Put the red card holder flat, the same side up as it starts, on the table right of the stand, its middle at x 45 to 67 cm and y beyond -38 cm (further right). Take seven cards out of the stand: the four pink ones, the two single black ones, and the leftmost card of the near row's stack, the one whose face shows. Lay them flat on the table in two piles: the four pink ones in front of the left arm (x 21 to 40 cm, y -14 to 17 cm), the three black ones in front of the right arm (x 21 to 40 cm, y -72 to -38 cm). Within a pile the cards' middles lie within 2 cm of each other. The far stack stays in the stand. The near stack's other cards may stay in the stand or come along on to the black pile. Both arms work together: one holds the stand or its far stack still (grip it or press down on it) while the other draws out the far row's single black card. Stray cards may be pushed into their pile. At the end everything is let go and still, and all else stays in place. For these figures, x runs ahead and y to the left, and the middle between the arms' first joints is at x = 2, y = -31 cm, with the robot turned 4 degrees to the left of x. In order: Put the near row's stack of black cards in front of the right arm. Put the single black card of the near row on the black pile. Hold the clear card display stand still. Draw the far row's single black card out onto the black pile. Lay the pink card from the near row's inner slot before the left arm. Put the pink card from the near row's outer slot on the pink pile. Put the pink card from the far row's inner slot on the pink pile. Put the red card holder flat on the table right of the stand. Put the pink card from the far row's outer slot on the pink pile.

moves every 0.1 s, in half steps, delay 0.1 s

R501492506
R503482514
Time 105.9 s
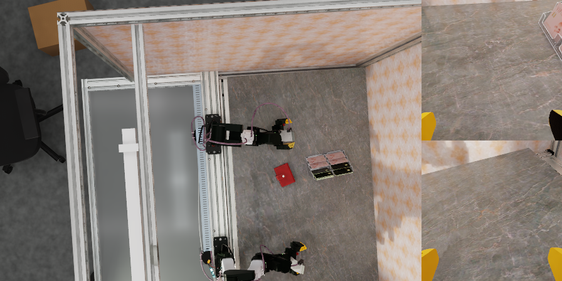C591 R627978106592539498491516402093 L611981257587545517516506401093

R510442544502496504488
R521396576504492505488
R534358613508490503482
R532362630508492510488
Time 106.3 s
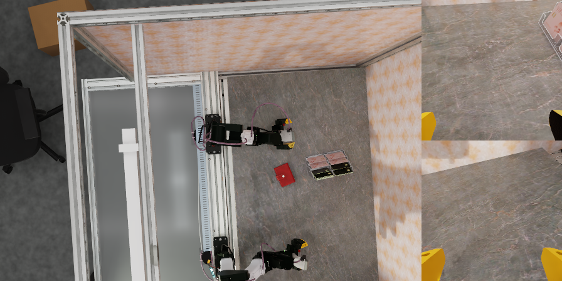C591 R628974113591541502495515401082 L611981257587545517516506401093

R522426636507494523483
R517474633505496529488
R519516629503498533482
R522532631502498532488
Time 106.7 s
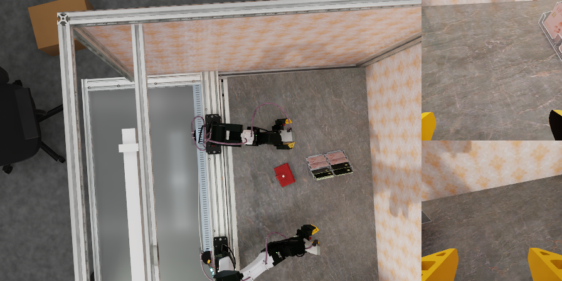C591 R635951142589542517508522403056 L611981257587545517516506401093

R526522636505496526483
R530506638507496519488
R533498640508496517494
R532500642508494517500
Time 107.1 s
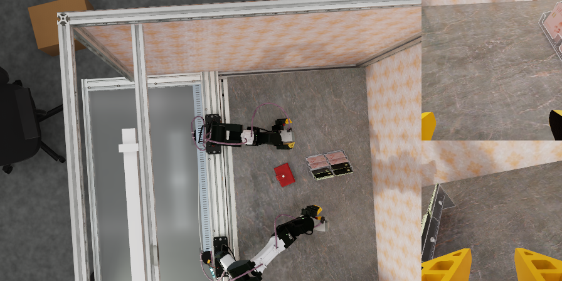C591 R640955167582552525513525404036 L611981257587546517516506401093

R531504644507494519500
R527508643506492520500
R519516625505492519500
R511524608503492518500
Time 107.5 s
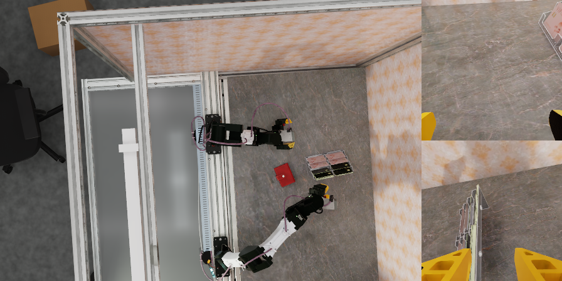C591 R647953192577555533517531407036 L611981257587546517516506401093

R501532567501494517500
R497534538501496514500
R493528515498500511500
R496516510500500507500
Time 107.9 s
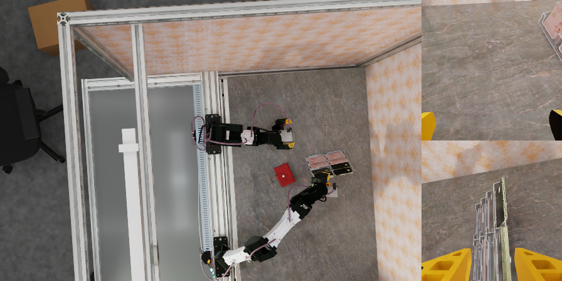C591 R649957203572559536519533407036 L611981257587546517516506401093

R498506511
R500502512
R500502512
R501502510
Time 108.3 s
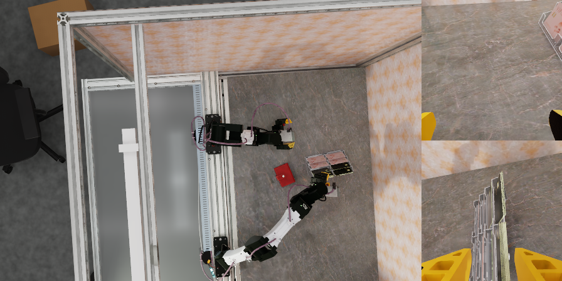C591 R648958203571560536518533407036 L611981257587546517516506401093

R499506509
R497506505
R497504505
hold
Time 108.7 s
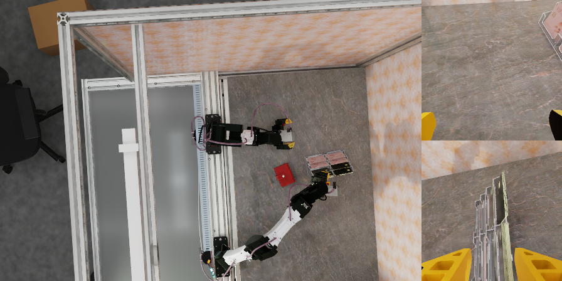C591 R648958204571561536518534408036 L611981257587546517516506401093

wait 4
R503502499
R506504499
R510516499503498499500
R514528499506496499500
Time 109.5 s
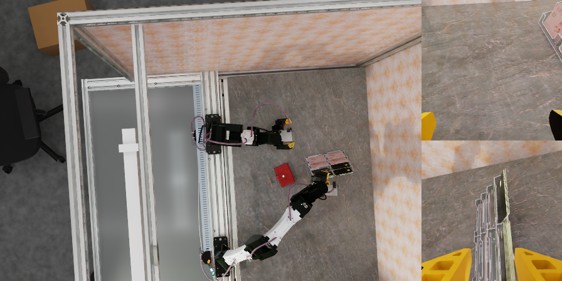C591 R648958204571561536518534408036 L611981257587546517516506401093

R514546499506498499500
R511566497
R511574493
R512568491
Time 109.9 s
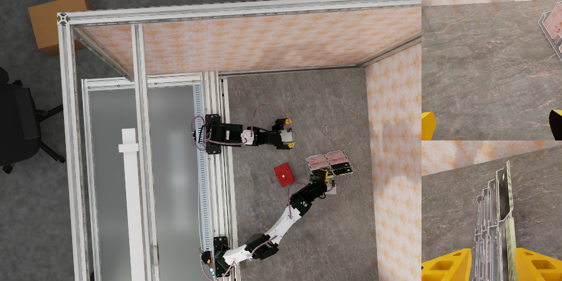C591 R648964206569561538520535409036 L611981257587546517516506401093

R512542491
R514520492503502495500
R512508491503502495500
R511508490
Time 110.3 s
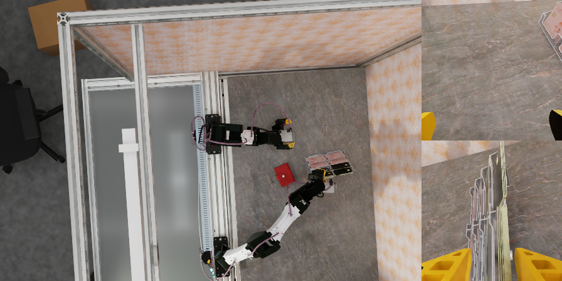C591 R648970206569561539520535409036 L611981257587546517516506401093

R510510487
R510512487
R508514486
R507512488
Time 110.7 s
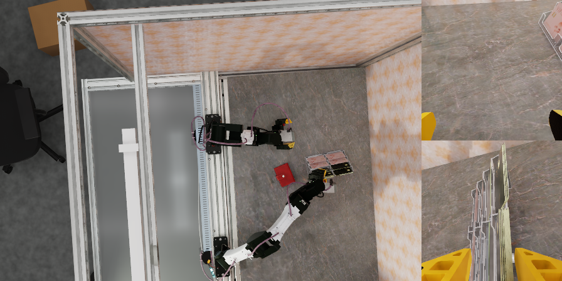C591 R649970206570560539520536409036 L611981257587546517516506401093

R506508490
R505500496
hold
hold
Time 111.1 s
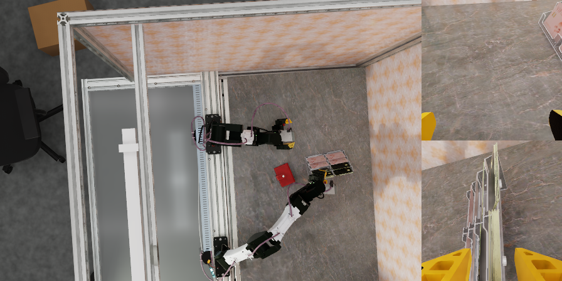C591 R650972205570560538519536409036 L611981257587546517516506401093

hold
hold
R498502499500498500463
R498502499500498500463
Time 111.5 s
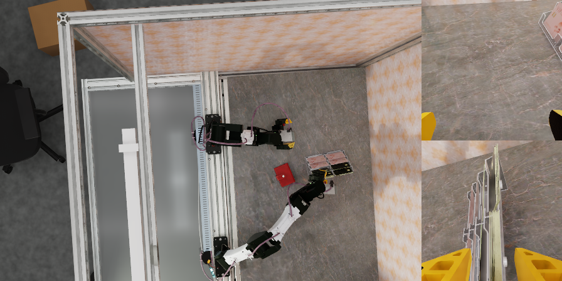C591 R650972205570560539519536409025 L611981257587546517516506401093

R498500499500498500486
R499500497499500502493
R499500497499500502493
R499498497499500502493
R499498497
hold
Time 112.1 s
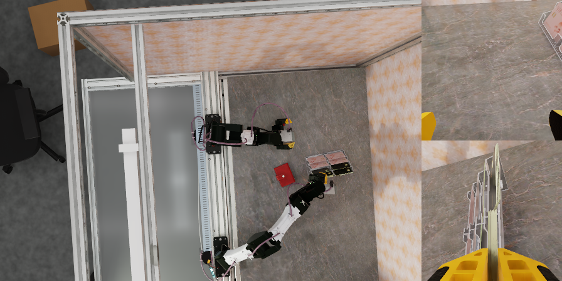C591 R650972205570560539520537409007 L611981257587546517516506401093

R498494496
R498488496500500500493
R496460495503500495493
R494430494508500491493
R494396491511500486493
R493360489516500482493
R496348491520500479493
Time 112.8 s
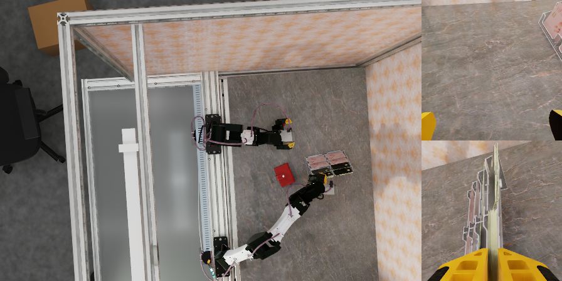C591 R649971204570560539520536409007 L611981257587546517516506401093

R497352493520500479493
R498386496515500483493
R497418501512500488493
R497434501511500490493
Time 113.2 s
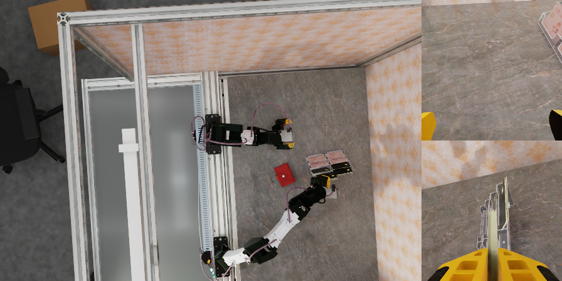C591 R649958203573554542522540411007 L611981257587546517516506401093

R499436502511500490493
R499436502511500490493
R499436502511500490493
R499438502511500490493
R499446502508500491493
R501464503506500494493
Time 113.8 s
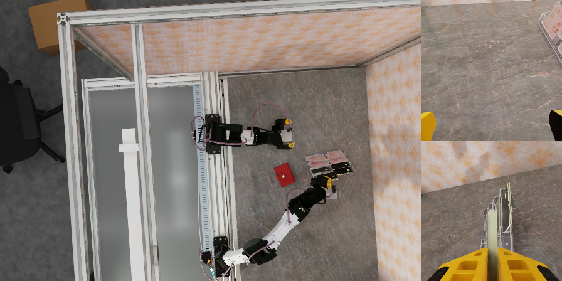C591 R649953203574551543523541412007 L611981257587546517516506401093

R502484504
R504498505
R503498507
R504498505
R504500505
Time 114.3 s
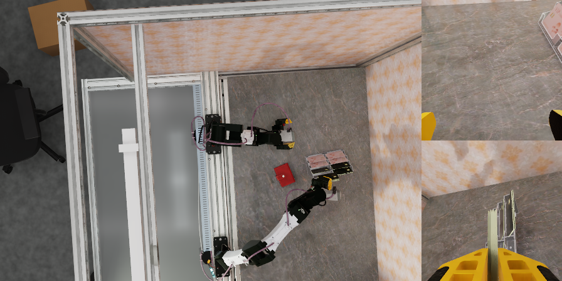C591 R649950203575549544524542412007 L611981257587546517516506401093

R502504504
R501508503
R501510503
R501510503
R501510503
R501510503
R501510498
R503510492
R506510471
R511512448
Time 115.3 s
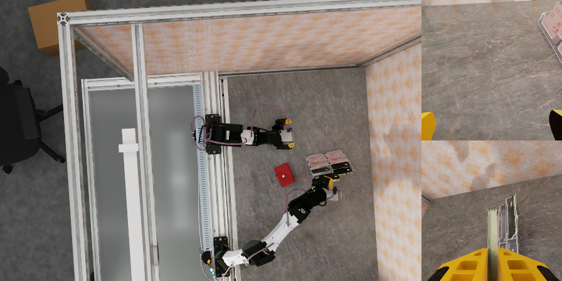C591 R649948203576548545524543413007 L611981257587546517516506401093

R511514410
R506504384494502501493
R475478369488504497493
R449462370481504493493
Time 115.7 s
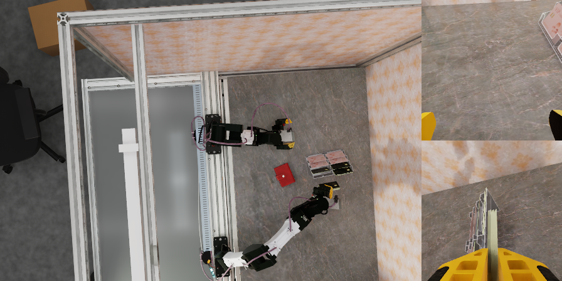C591 R651955189575553541519541411007 L611981257587546517516506401093

R407464377468506494493
R383476381459508498493
R367498376449514503493
R359518375441518508493
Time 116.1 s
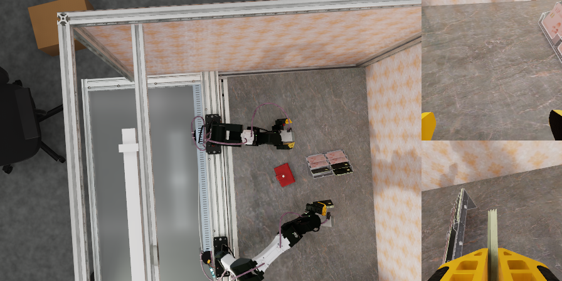C591 R640947171578554533518531407007 L611981257587546517516506401093

R352546374434520511493
R352568366432522512493
R357604362432524512493
R364626362434524511493
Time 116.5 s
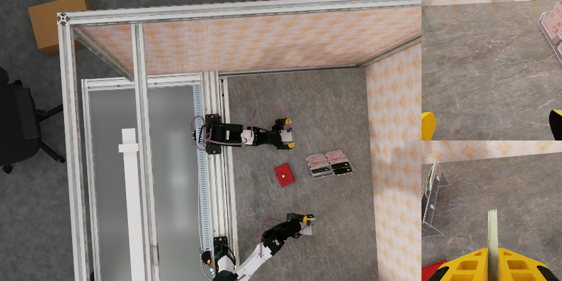C591 R618949156579560515512509401007 L611981257587546517516506401093

R394642383443522509493
R422642402455520505493
R456620430471516501493
R481600455484514495493
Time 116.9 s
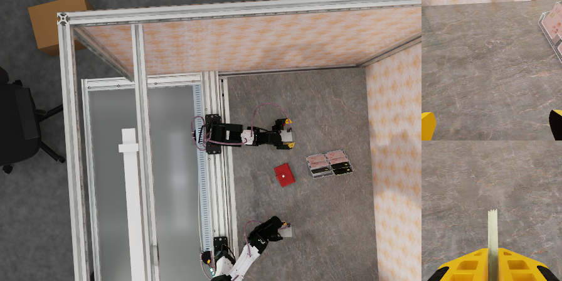C591 R601971142575566495507484402007 L611981257587546517516506401093

R497572475491510492493
R500558481493508493493
R499542483494508494493 L503492495499500502500
R497538482493506496493 L505486491498500503500
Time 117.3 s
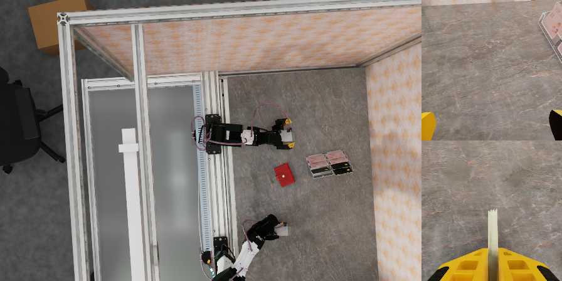C591 R601981141575565492505482402007 L611981257587546517516506401093

R491536476489506498493 L527452467492500514487
R487536471488506500493 L550412442483500520487
R486530470487506502493 L576394408473500533479
R485526467486506503493 L575416394468498551486
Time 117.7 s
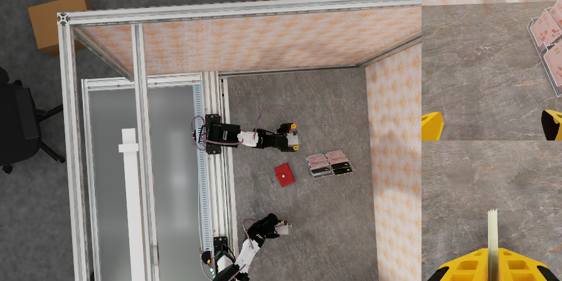C591 R603983142577564493504484401007 L616976253585550513513504401081

R483524466486506503493 L563484386466498573479
R483526466485506502493 L552546382464498588486
R482526465483506504514 L538578382466500594478
R482526465483506504511 L531570381463500590485
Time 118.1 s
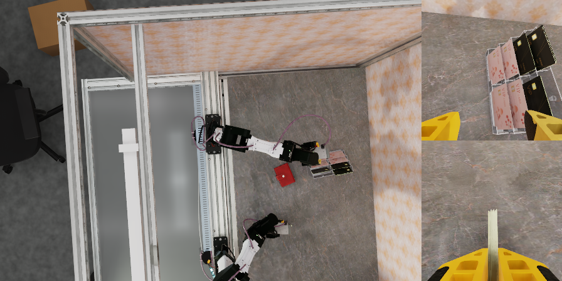C591 R603983142577563494504485401008 L639958230573568500512487402049

R483514471485506505509 L518554398467500576479
R485504482490504505500 L505546416472500565486
R485474493491502506500 L478548451483500551492
R485444502493500507500 L466548475490500539500
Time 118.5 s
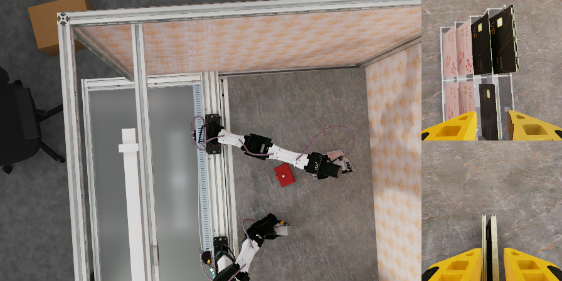C591 R602984140578562489501481402018 L650963214552584486515475404025

R488426509494500506500 L460540489496500530500
R493416512 L472526492497500520500
R492442502 L484518492499500513500
R490468494 L488516493498500511500
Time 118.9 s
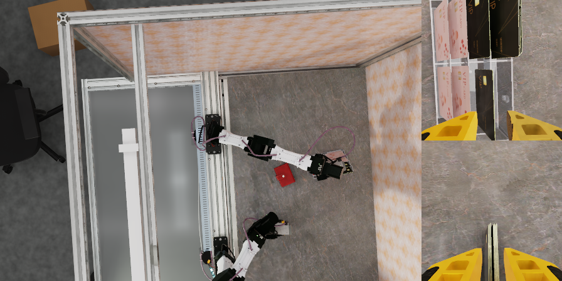C591 R602975143577563489502480402018 L647967213542589484518475405024

R489482491 L491514492499500509500
R493482496 L491514492499500509500
R497478498 L491514495500500507500
R499476502 L493510496
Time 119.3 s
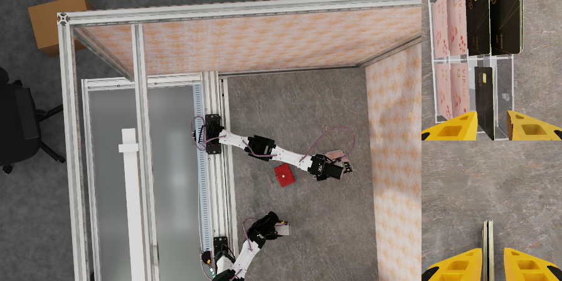C591 R601975141575564486502477403018 L646968212540590484519475405024

R499478502 L496504500
R501484503
R500494500
hold
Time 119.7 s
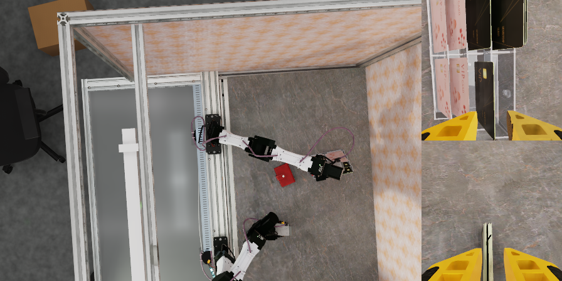C591 R601972142576564487501478402018 L645969212538591484520475405024

hold
hold
hold
R501500503507500500525
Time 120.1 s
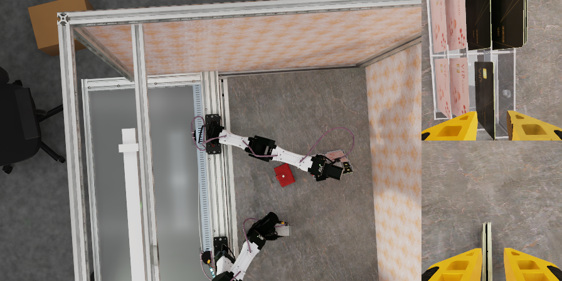C591 R601972141576564487502478403018 L645969212538591484520475405024

R501500506509500501525
R501500514527500502539
R501502522541500506527
R502510527548498506514
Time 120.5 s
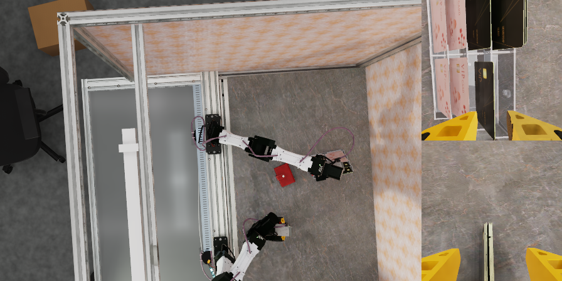C591 R600971142576564489501482402062 L645969212538591484520475405024

R502522527549498509500
R498548522535496508500
R495566516524496508500
R497578512516496505500
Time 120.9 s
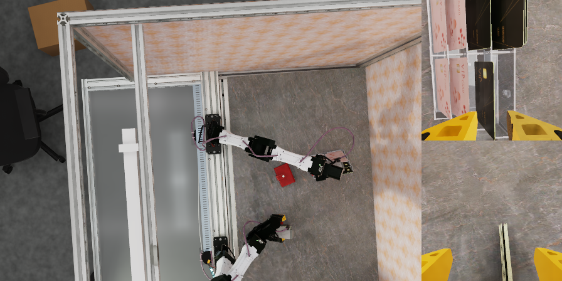C591 R601971144575566500500499400069 L645969212538591484520475405024

R501588510511496505500
R502584508507496504500
R502570508508498503500
R504544509509498501500
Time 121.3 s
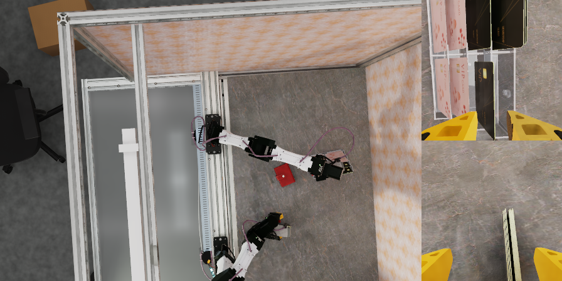C591 R600983145574568502501502400069 L645969212538591484520475405024

R503532507509498501500
R498526503506496501500
R496530500504496505500
R492532497503496507500
